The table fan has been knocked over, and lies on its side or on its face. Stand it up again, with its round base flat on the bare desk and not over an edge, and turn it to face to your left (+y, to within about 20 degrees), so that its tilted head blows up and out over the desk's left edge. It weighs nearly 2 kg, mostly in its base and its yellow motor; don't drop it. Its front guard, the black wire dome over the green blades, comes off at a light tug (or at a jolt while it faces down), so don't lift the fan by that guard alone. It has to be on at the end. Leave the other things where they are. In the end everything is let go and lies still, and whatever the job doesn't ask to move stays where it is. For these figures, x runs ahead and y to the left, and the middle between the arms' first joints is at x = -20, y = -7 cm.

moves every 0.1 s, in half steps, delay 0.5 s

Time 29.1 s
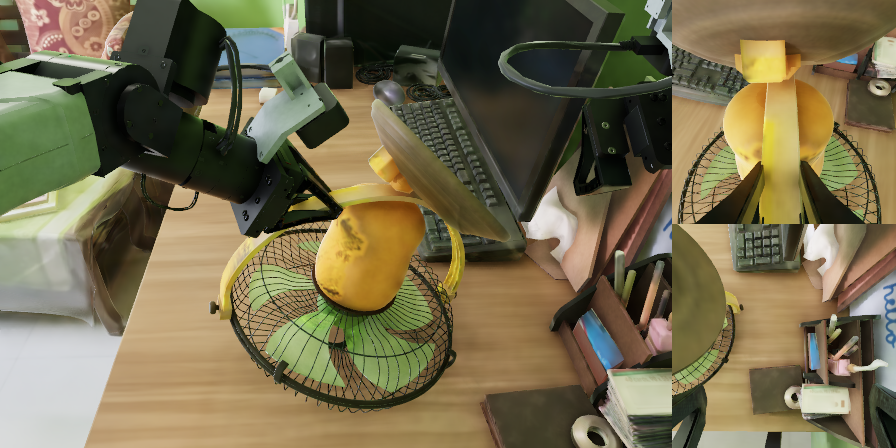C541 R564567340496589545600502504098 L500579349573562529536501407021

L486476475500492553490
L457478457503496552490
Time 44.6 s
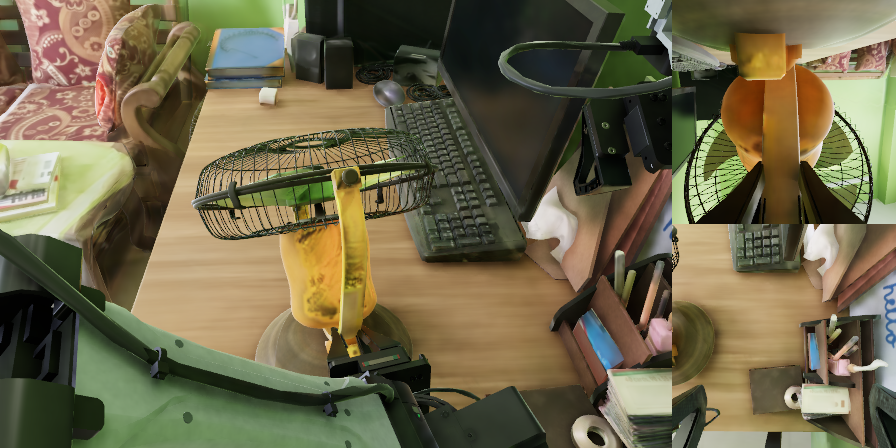C541 R564567340496589545600502504098 L502609331475524594403498475021

L507518488476510499500
L508516486477510500500
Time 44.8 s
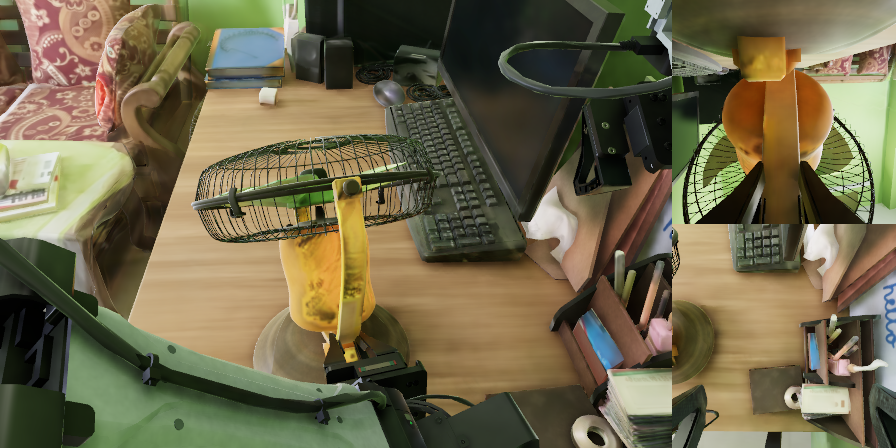C541 R564567340496589545600502504098 L501610331476527593403498476021

L508512486480508500500
L506510489484508501500
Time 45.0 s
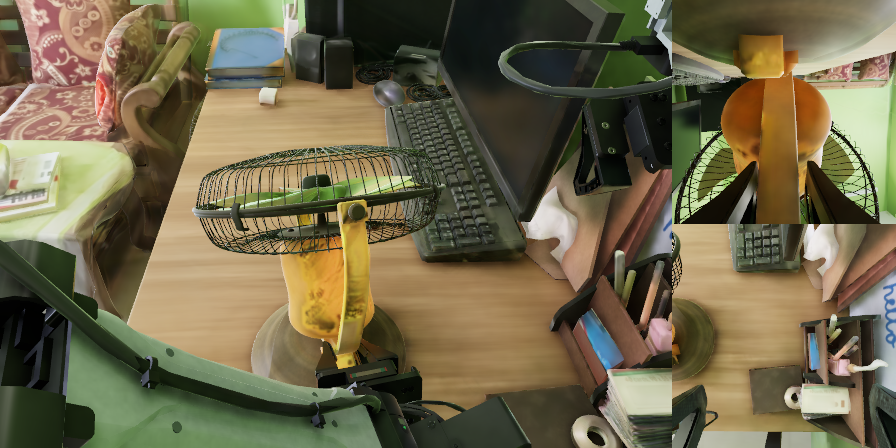C541 R564567340496589545600502504098 L499613331476531592403497475058

L508508493489506502500
L508504496493504500500
